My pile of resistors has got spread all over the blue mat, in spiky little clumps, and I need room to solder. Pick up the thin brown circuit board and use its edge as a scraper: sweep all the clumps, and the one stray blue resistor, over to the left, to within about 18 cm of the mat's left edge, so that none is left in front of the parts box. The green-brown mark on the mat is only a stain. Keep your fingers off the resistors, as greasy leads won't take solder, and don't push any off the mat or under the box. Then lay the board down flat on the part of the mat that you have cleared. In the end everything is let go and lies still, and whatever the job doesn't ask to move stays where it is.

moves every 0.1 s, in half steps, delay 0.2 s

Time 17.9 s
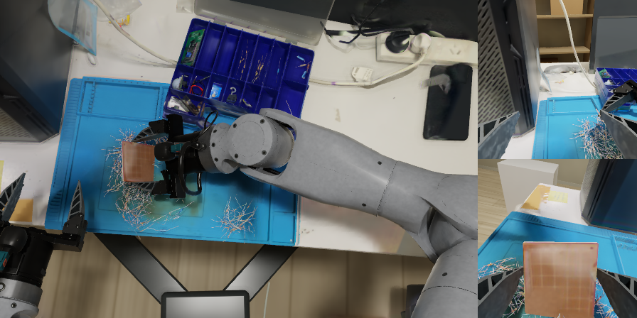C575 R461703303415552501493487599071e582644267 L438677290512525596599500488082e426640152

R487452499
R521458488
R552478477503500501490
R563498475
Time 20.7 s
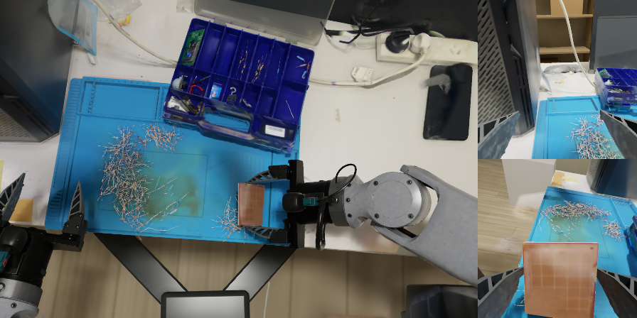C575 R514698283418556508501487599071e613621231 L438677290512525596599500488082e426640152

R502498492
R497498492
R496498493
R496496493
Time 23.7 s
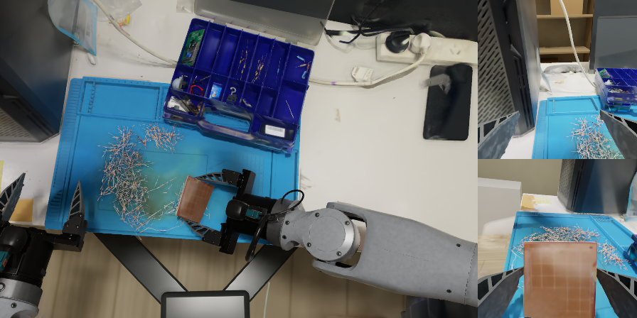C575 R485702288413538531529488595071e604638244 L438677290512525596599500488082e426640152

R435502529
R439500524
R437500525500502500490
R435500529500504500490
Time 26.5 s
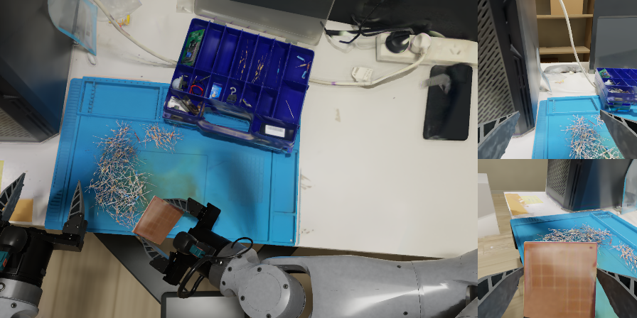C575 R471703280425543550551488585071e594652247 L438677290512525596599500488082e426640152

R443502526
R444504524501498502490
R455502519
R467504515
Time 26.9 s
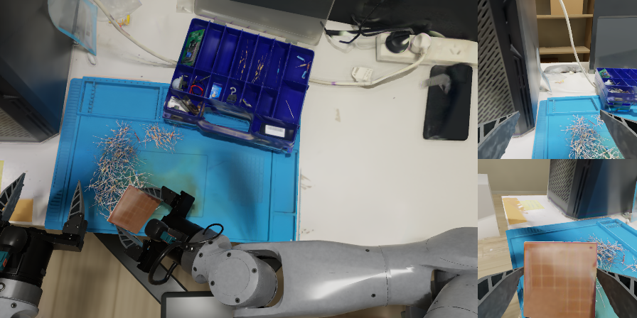C575 R459703284424543550549488586071e586656252 L438677290512525596599500488082e426640152

R483482511
R494462509
R517468529503494501490
R538490549503486501490
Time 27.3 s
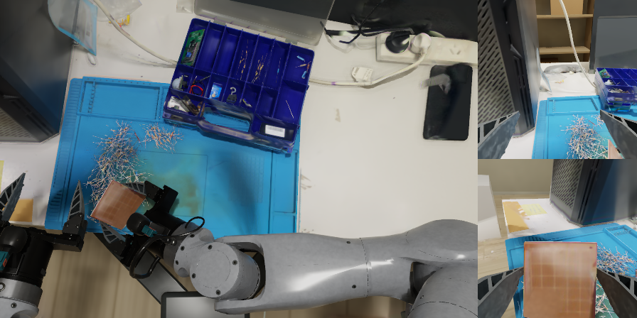C575 R455700285424543549549488586071e583657255 L438677290512525596599500488082e426640152

R555506567503488498490
R559510576502490496490
R559508573503488498490
R558506575505490497490
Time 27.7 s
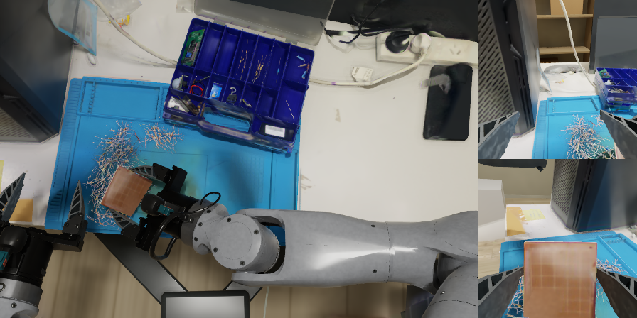C575 R461698292418542539538489592071e588650256 L438677290512525596599500488082e426640152

R558510572503490498490
R556508573502488499490
R558510572503488498490
R535510551503496498490
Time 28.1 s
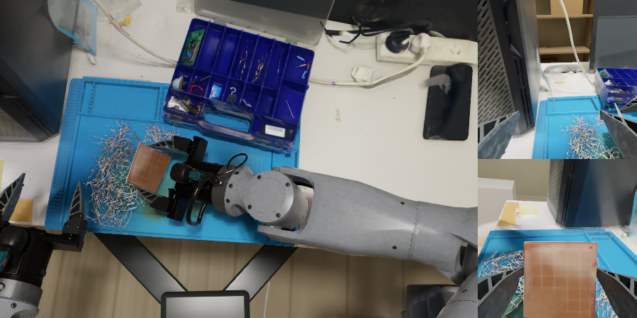C575 R471700303414541529527489596071e593643257 L438677290512525596599500488082e426640152

R515518529
R495516511502500499490
R490516507
R477510508500492500490
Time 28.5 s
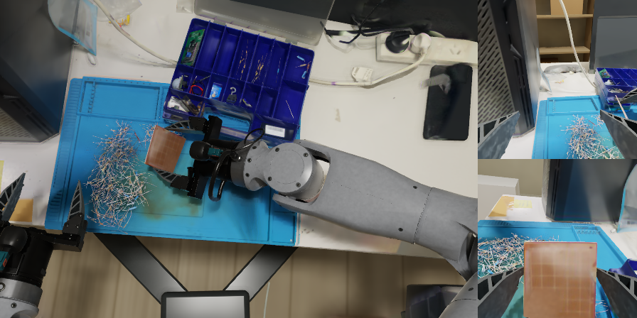C575 R475702309413541528525487596071e593642258 L438677290512525596599500488082e426640152

R465508509500488500490
R448502516502482499490
R434500516502478499490
R444498516502484499490
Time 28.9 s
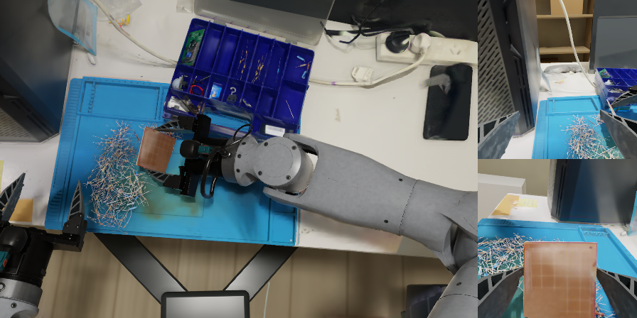C575 R468703309411541520516488598071e587643262 L438677290512525596599500488082e426640152

R458498514500490500490
R481478511
R493456512
R525464495503500493490
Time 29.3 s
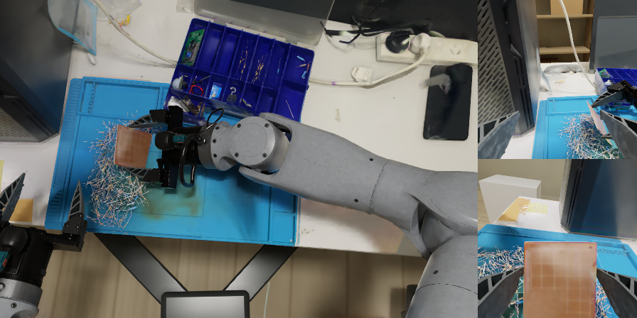C575 R459703311410542511507488599071e581644267 L438677290512525596599500488082e426640152

R555486477500500486490
R558502478499500484490
R559500480500500486490
R563500475499500484490
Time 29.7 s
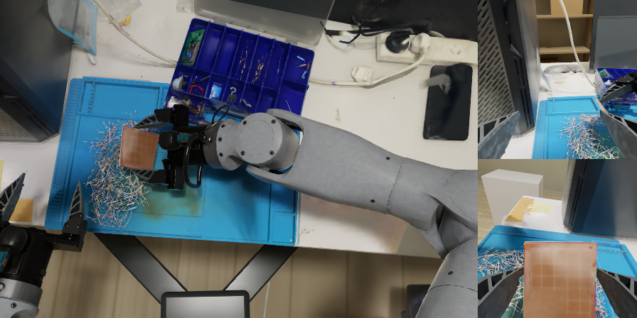C575 R466699307413548511506488599071e587639266 L438677290512525596599500488082e426640152

R556500479499500484490
R558500478499500484490
R564500474499500484490
R558502478500500486490
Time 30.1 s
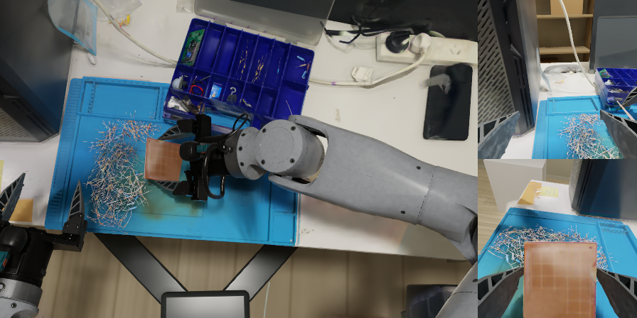C575 R477699302419558509503489599071e594634261 L438677290512525596599500488082e426640152

R556502479499500484490
R561502473498500482490
R556500479500502486490
R553500481501502487490
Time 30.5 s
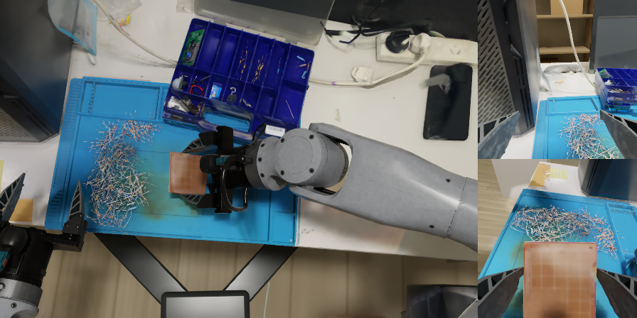C575 R488700296426567507501490600071e600629256 L438677290512525596599500488082e426640152

R548502482499500488490
R544502483498500489490
R535500488499500491490
R526498492500500493490
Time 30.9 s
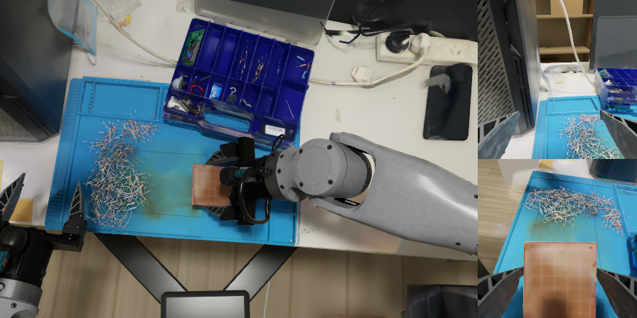C575 R498701291432573507500491600071e605625251 L438677290512525596599500488082e426640152

R523480499500502490490
R524464500498502487490
R515468504500500493490
R506484508
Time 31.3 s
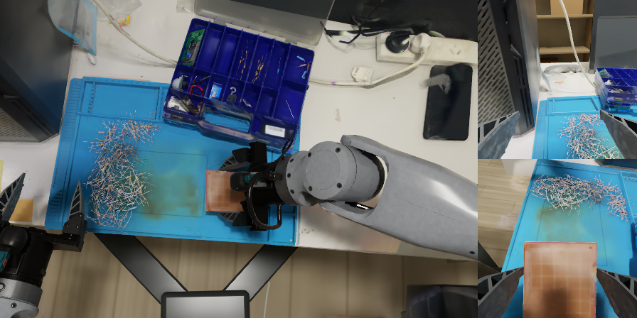C575 R503698289437578505500493600071e607623248 L438677290512525596599500488082e426640152

R501496504
R501498504
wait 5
R498516501500500486490
R497532502497500471490
R487536502495498467490
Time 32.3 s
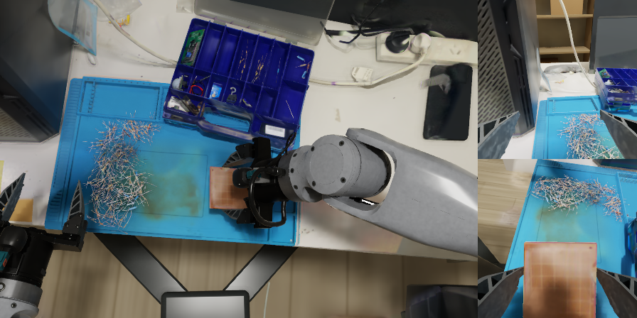C575 R504698290441581506500493600071e606622251 L438677290512525596599500488082e426640152

R487536506495498467490
R487538506496498466490
R486534505496498469490
R487522502497498481490
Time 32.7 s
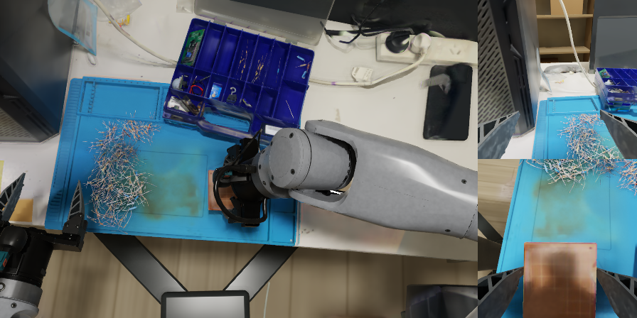C575 R504705291463593503499497600071e598623261 L438677290512525596599500488082e426640152

R491518504499498484490e459484542
R498522504498500482490e458478541
R498518508499498481490
R497514507500498486490
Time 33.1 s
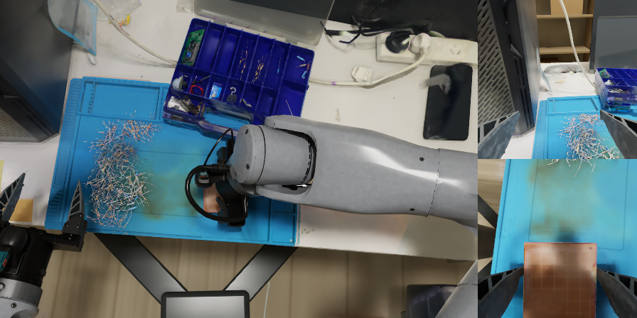C575 R502710290476597500498500600071e589623270 L438677290512525596599500488082e426640152

R497512502498498489490
R498512501e478478517
R499512503e484474516
R503512508
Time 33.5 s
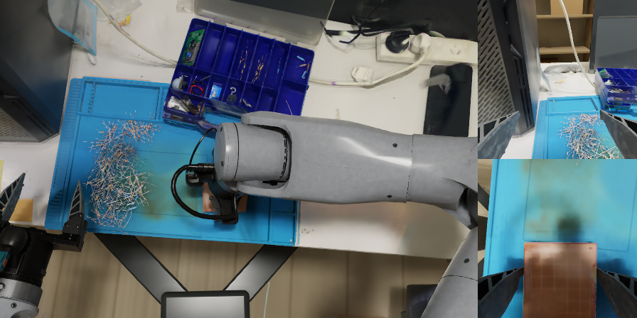C575 R501712290483599497497502600071e584621274 L438677290512525596599500488082e426640152

R502510506
R502508503
R501504502e494486506
R501504502e496486505
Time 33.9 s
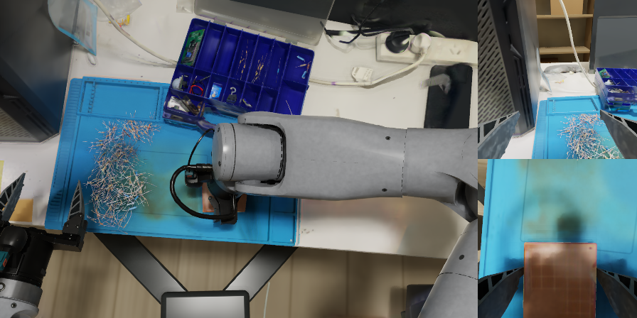C575 R501713291484599498497501600071e582619276 L438677290512525596599500488082e426640152

R502500506
R501502504
hold
hold
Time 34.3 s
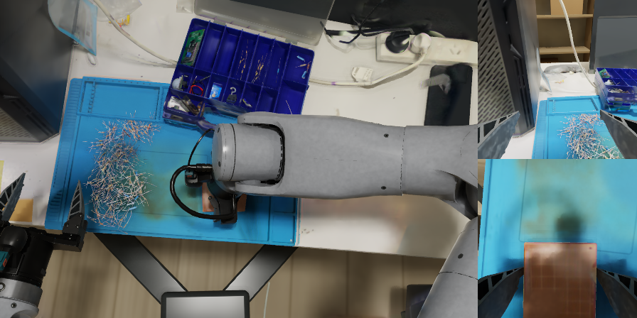C575 R501714291484599499497501600071e581618277 L438677290512525596599500488082e426640152

R502500499500500500514
R501500502500500500512
R500500500501500502511
R500500500
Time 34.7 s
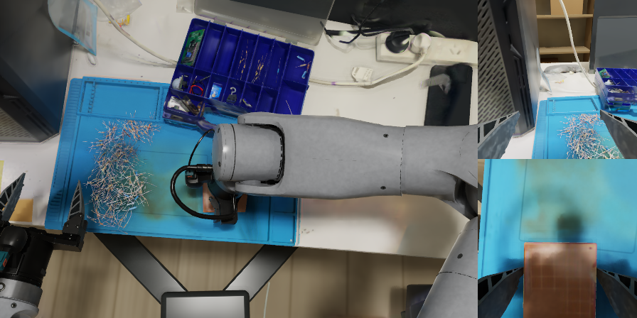C575 R502714291484599498497501600080e581618277 L438677290512525596599500488082e426640152

hold
hold
hold
R501480497
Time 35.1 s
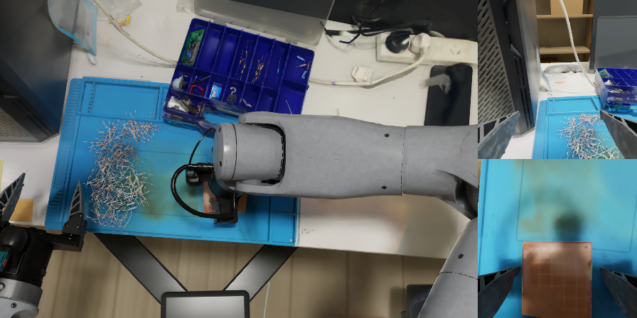C575 R502714292484599499497500600081e582617276 L438677290512525596599500488082e426640152

R499460498
R498426504
R498406504e503420498
R498410508e499412498
R503424515506500498500
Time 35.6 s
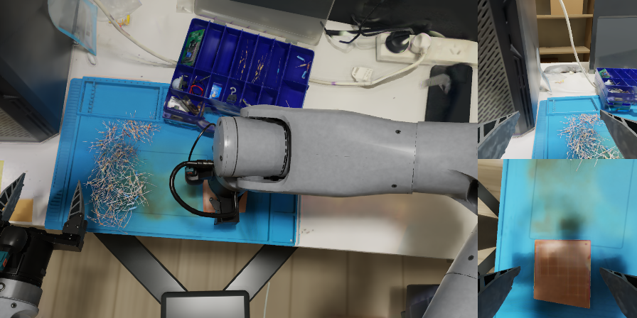C575 R501702290483598496498503600081e583611276 L438677290512525596599500488082e426640152

R500458507
R498484504
hold
hold
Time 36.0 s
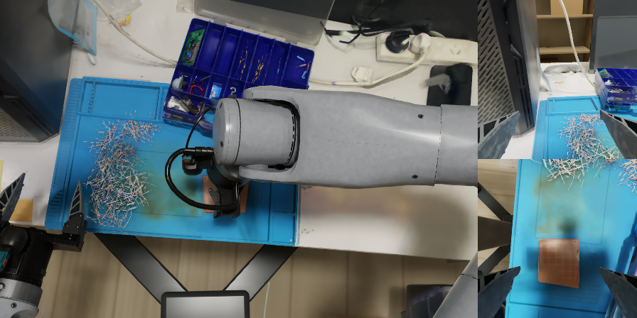C575 R502693292484599499498501600081e583601275 L438677290512525596599500488082e426640152

hold
hold
hold
hold
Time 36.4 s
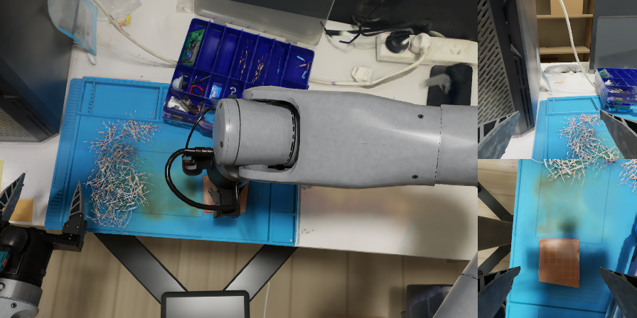C575 R502693291484599499498501600081e583601275 L438677290512525596599500488082e426640152

hold
hold
hold
hold
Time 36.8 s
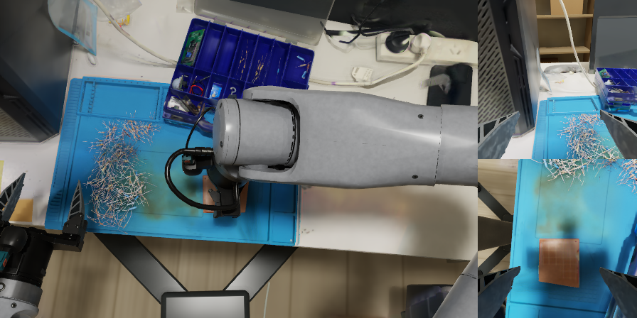C575 R502693291484599499498501600081e583601275 L438677290512525596599500488082e426640152

hold
hold
hold
hold
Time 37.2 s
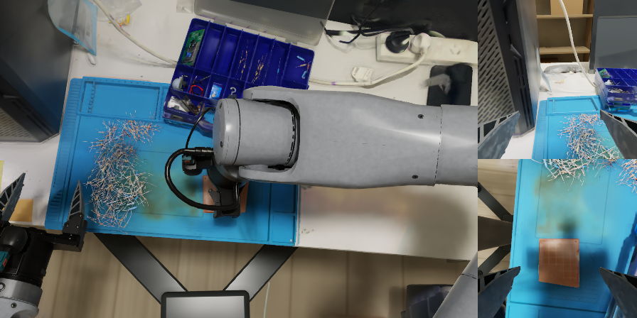C575 R502693291484599499498501600081e583601275 L438677290512525596599500488082e426640152

done
